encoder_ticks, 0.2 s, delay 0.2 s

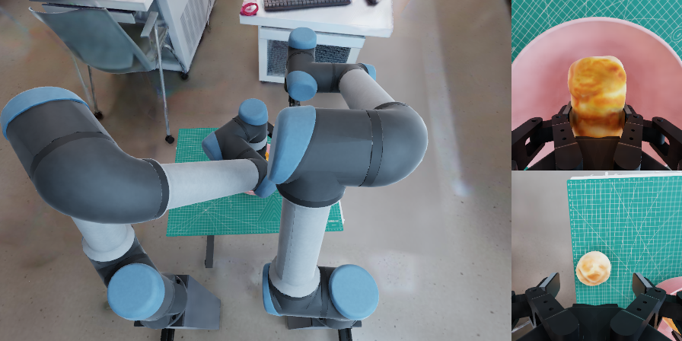R joints -184 -69 97 -119 -90 87, 605 -153 161, 0 0 -100, -100 0 0, 85. L joints -228 -76 121 -135 -90 -3, 419 -24 88, 0 -1 -100, -71 -71 1, 49. Camera -84 -38 973, 48 1 -88, 0 -100 -2
-41,1268,3156,699,1026,3034,85,-550,1188,3422,508,1022,2009,49

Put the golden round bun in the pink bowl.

-41,1268,3156,699,1026,3033,85,-552,1246,3448,428,1024,2007,85
